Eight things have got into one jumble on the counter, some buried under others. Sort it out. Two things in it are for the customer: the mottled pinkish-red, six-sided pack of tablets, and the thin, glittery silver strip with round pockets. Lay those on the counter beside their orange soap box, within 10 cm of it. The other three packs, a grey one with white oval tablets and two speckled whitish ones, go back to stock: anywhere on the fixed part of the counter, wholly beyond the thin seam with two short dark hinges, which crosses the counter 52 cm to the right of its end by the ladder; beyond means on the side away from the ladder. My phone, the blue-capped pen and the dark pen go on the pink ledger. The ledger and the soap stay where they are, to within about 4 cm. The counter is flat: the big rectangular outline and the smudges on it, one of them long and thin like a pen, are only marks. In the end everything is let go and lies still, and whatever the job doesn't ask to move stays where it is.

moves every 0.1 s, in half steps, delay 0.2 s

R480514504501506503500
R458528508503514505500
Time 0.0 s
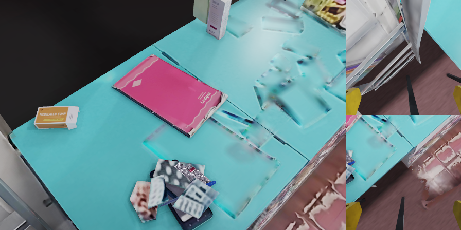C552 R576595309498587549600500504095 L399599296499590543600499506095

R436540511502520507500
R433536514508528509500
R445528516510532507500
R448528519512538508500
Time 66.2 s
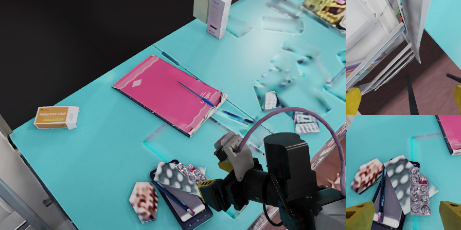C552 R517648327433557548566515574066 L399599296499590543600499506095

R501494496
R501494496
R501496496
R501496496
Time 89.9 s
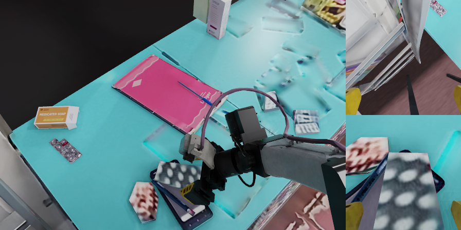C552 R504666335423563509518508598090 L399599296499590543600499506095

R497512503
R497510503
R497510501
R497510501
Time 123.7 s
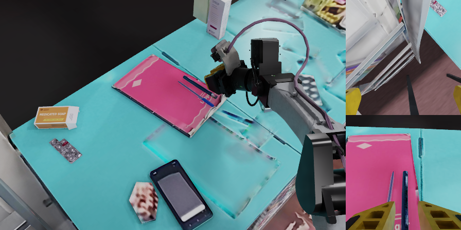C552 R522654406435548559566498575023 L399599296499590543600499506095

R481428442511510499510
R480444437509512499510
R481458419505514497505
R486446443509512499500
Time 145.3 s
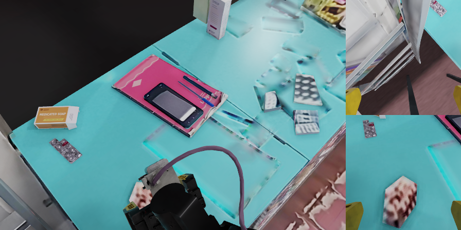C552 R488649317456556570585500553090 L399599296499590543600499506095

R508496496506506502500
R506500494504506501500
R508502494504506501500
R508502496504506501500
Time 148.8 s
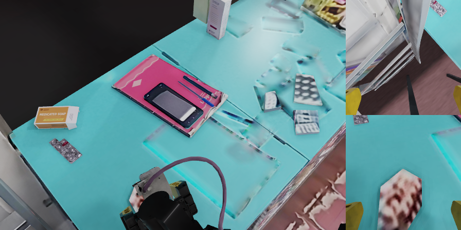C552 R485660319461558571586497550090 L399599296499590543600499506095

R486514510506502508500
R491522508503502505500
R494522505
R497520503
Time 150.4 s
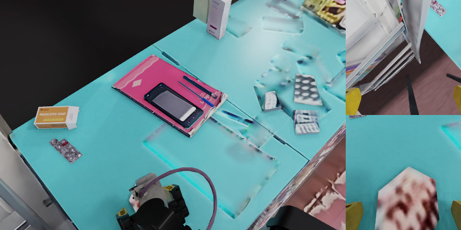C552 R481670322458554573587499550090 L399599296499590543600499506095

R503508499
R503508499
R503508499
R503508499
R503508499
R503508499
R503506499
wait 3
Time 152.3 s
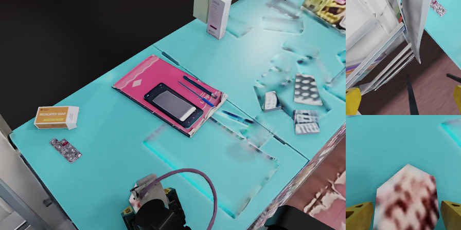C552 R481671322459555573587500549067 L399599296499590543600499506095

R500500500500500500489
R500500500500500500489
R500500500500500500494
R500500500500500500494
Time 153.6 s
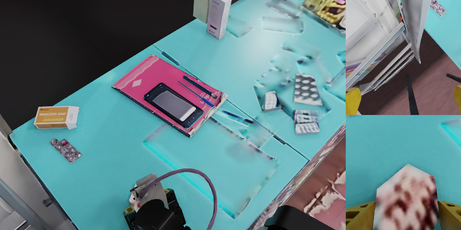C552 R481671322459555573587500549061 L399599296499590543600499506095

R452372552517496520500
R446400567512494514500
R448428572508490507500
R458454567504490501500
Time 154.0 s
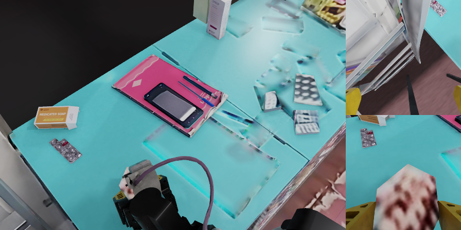C552 R475658327454546576587504550061 L399599296499590543600499506095

R461486565500486494500
R459504565497484489500
R453504571497482489500
R449496574499482491500
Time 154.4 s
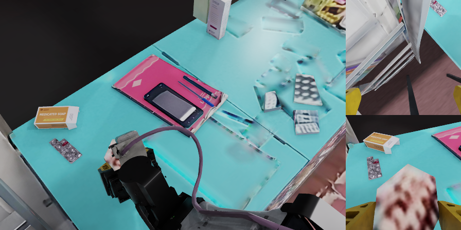C552 R468649338451541577585506552061 L399599296499590543600499506095

R451492575499482491500
R452494573499482491500
R452498573497482491500
R453500571497482491500
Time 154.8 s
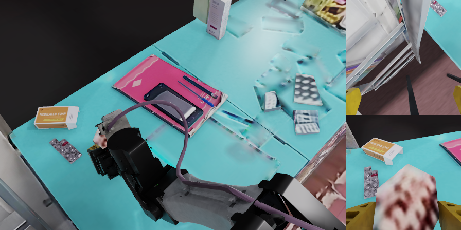C552 R460649351447541574582504556061 L399599296499590543600499506095

R454502572497482489500
R457510570495482488500
R458518568493482487500
R472522550493484487500
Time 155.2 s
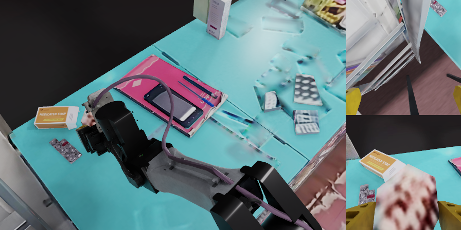C552 R452648362444541572580503561061 L399599296499590543600499506095

R483546534490486484500
R488566526486488483500
R493552517489490488500
R503558505489492488500
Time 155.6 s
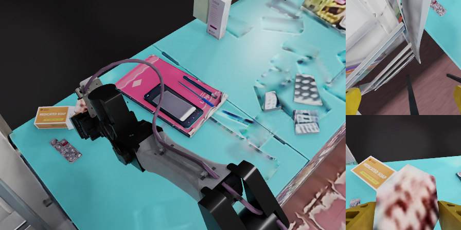C552 R445651373441544568576501565061 L399599296499590543600499506095

R511554497489494488500
R508542500494494492500
R508540502495494494500
R505524504497494495500
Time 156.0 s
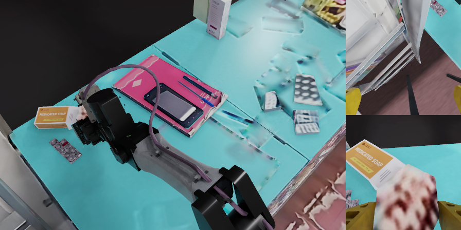C552 R444661374443550565575501566061 L399599296499590543600499506095

R506518506497496497500
R506514506
R505512506
R506512506499496497500
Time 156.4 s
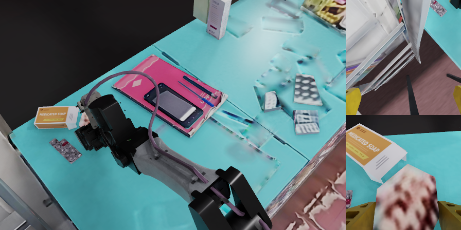C552 R444666373443553563575500567061 L399599296499590543600499506095

R506514506
R505518506
R504514508
R504508508
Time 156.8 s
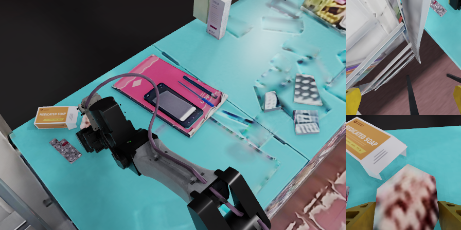C552 R445669373444554563575500567061 L399599296499590543600499506095

R503498509
R503492509
R503492509
R503492509
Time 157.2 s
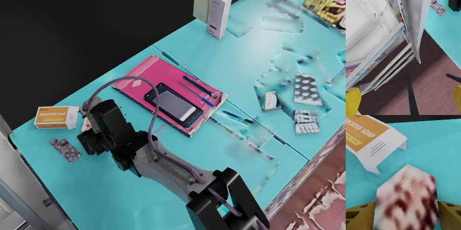C552 R445671372444555562575500567061 L399599296499590543600499506095

R503492509
R503492509
R501492509
R500492506
R497494501
R497496497
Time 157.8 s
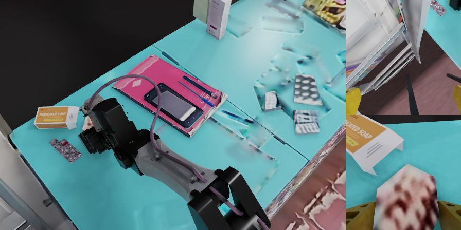C552 R446671374444555562574500567061 L399599296499590543600499506095

R497496497
R496496499
R496496499
R497496497
R496496499
R496496499
R496496499
R496496499
R496496499
R497498497
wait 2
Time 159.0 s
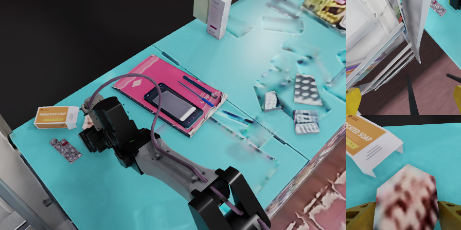C552 R446670374443554562574500568061 L399599296499590543600499506095

hold
R499502497498500499518
R501502498498500499518
R501500498498500499512
hold
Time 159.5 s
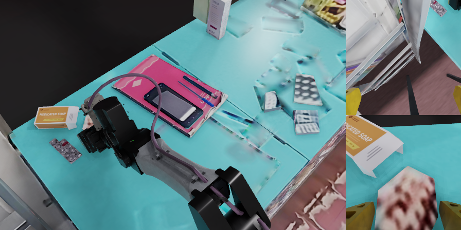C552 R446670374443554562574500568072 L399599296499590543600499506095

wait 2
R498472499502500501500
R497444501503500503500
R497400503508500509500
R494354506515500513500
R494356506515500513500
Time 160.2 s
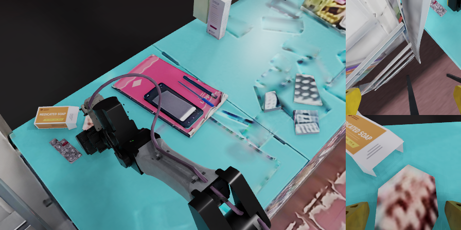C552 R446670374443555561574500568077 L399599296499590543600499506095

R501332503516502516500
R512330495516502516500
R535358475510506509500
R554382462506508508500
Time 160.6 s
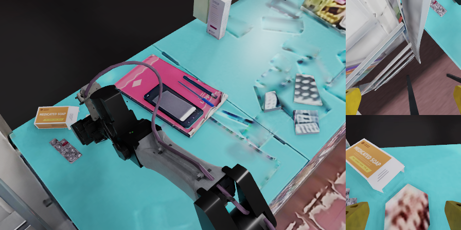C552 R445657374441550564573500568077 L399599296499590543600499506095

R552408468505508506500
R556428467504510508500
R565442468503512505500
R580456458497514503500
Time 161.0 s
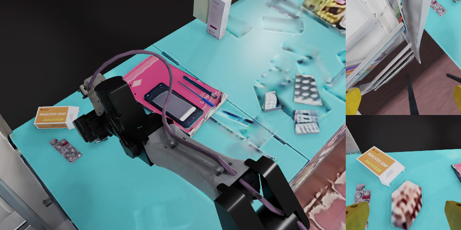C552 R451646368442551563574500568077 L399599296499590543600499506095

R563448474501514504500
R562438475504514508500
R564442470503514505500
R577454455499516504500
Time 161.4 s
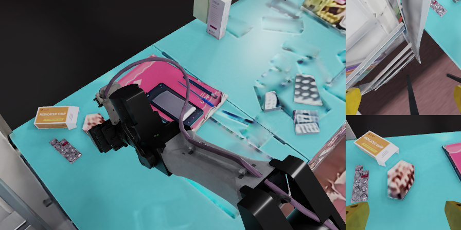C552 R461646361446556563576501565077 L399599296499590543600499506095

R562452469501514504500
R564454470501514504500
R569458467499514502500
R582468452496516501500
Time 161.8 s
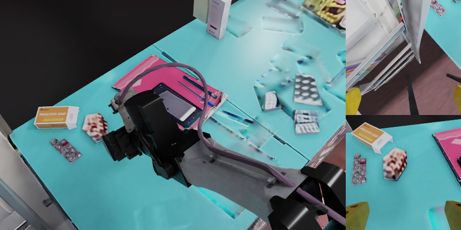C552 R471644354449559563579502562077 L399599296499590543600499506095

R568466465497514501500
R568468463497514501500
R572476458496514499500
R586486445493514496500
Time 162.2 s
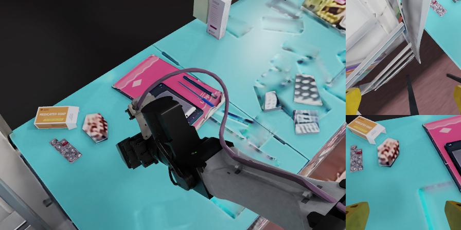C552 R480642348453561564581503558077 L399599296499590543600499506095

R570482457495514496500
R571480460494514498500
R575486454492514498500
R589494442489514494500
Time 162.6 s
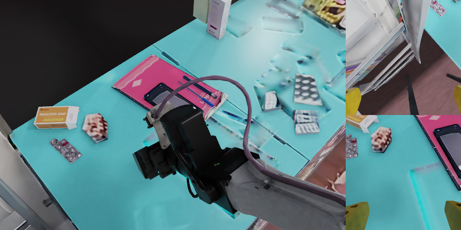C552 R490641341456564563584503555077 L399599296499590543600499506095

R573492454491512495500
R571492453491512495500
R572496449491512495500
R587504437488514492500
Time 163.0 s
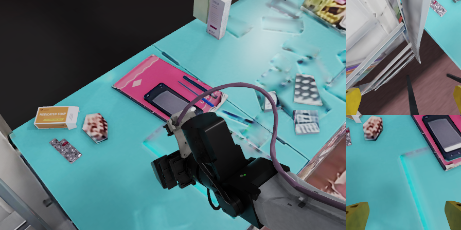C552 R499641335460567562586503551077 L399599296499590543600499506095

R572500449489514494500
R572498449491514495500
R577504447489514494500
R589510436486514491500
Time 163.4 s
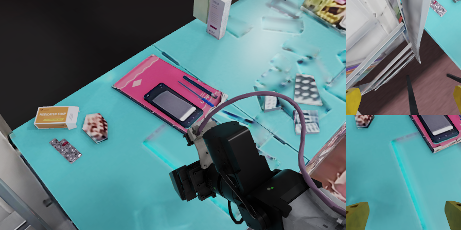C552 R510640328465571561588503547077 L399599296499590543600499506095

R573504447490512493500
R570506444490510493500
R574512439488510492500
R587514431484512491500
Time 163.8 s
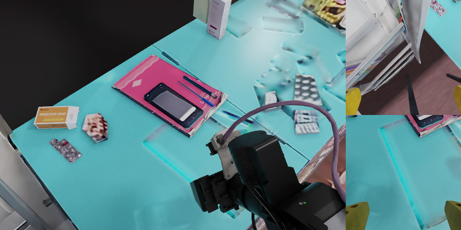C552 R520639321469574560590503543077 L399599296499590543600499506095

R570510442488510492500
R567512441488508492500
R565518441486506491500
R567520439484506491500
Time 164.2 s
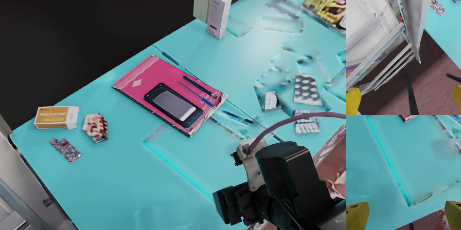C552 R530639315475577559593502537077 L399599296499590543600499506095

R560516443486504491500
R540516454489500494500
R535518456489500494500
R531518462489500494500
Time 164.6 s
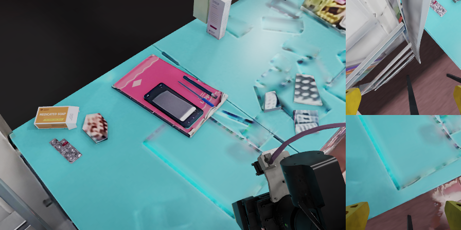C552 R539639309479580557594501533077 L399599296499590543600499506095

R530516463491502495500
R527514467493502496500
R525514466493500496500
R523514467493500496500
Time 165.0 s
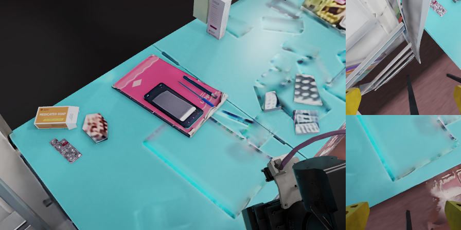C552 R543640306481581555595501532077 L399599296499590543600499506095

R522514469493500496500
R522514469493500496500
R517514474494500498500
R512514476
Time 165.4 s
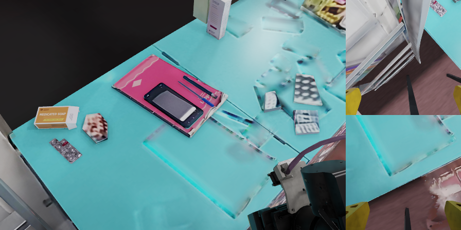C552 R545640305482582554595501531078 L399599296499590543600499506095

R508514480
R508512482
R508510482
R508510482
